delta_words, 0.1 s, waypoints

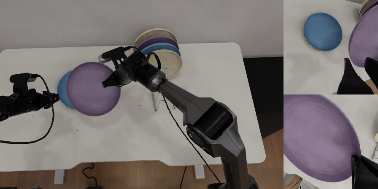R -88 756 393, -28 92 27, 86 12 50, 3. L -308 733 314, 37 79 48, 92 -38 -8, 30. Camera 994, -1 91 41, 100 1 0

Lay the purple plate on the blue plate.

R left 9 down 1 near 11 tipnear 5 cw 1 close 3 L left 1 away 1 tipaway 0 open 1
